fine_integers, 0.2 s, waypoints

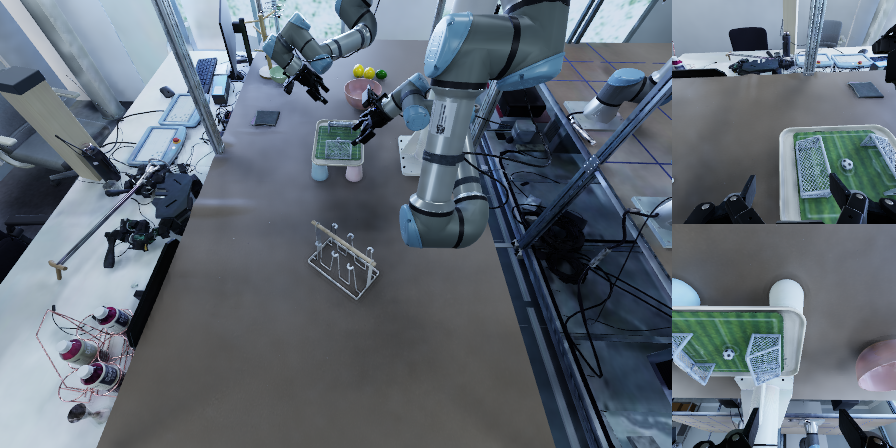R 465 -118 225, -70 1 -71, -2 -100 0, 88. L 354 149 226, 70 -1 -71, -3 -100 -1, 88. Camera 376 1125 1004, 3 -58 -81, -100 -4 -1
46508,-11763,22453,-28992,352,11932,8760,35417,14918,22591,-29062,520,-11851,8760

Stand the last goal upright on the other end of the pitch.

46505,-11771,22439,-28989,358,11952,8760,35487,15165,22948,-29071,517,-11852,8760
